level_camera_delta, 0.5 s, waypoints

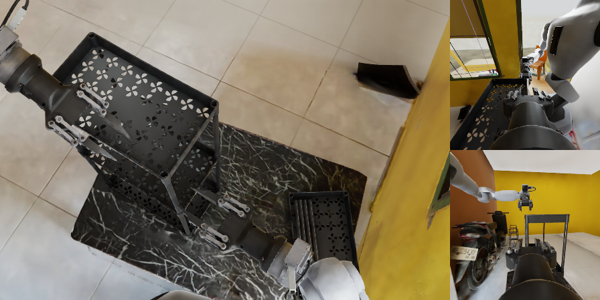R -67 784 209, -83 7 55, 55 0 83, 42. L -177 674 271, 74 49 -47, -53 0 -85, 42. Camera 1246, 0 93 36, 100 0 0

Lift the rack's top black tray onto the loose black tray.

R467500520500501500492 L510528493504499506485
